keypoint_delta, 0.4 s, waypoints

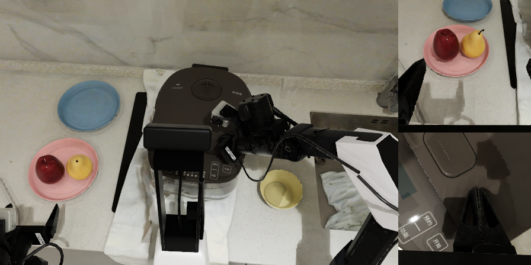R 58 750 424, -50 74 45, 65 -1 76, 0. L -373 764 256, 1 33 94, 100 -2 0, 101. Camera 978, 0 86 51, 100 0 0

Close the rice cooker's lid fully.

R498521497503505493503506494
